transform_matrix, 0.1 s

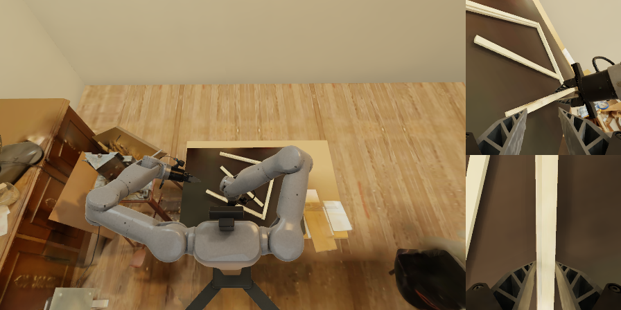R 253 -21 114, 1 -1 -100, -90 44 -1, 18. L 336 162 215, -6 -86 -51, -52 -41 75, 33. Camera -155 -25 1392, 48 1 -88, 0 -100 -1
right matrix: -0.437 -0.900 0.008 0.253 -0.900 0.437 -0.012 -0.021 0.007 -0.012 -1.000 0.114; gripper: 0.018
left matrix: 0.850 -0.523 -0.063 0.336 -0.314 -0.406 -0.858 0.162 0.423 0.749 -0.510 0.215; gripper: 0.033

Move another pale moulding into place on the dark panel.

right matrix: -0.273 -0.962 -0.014 0.207 -0.962 0.273 -0.003 -0.023 0.007 0.013 -1.000 0.103; gripper: 0.000
left matrix: 0.851 -0.522 -0.062 0.336 -0.313 -0.408 -0.858 0.162 0.423 0.749 -0.510 0.214
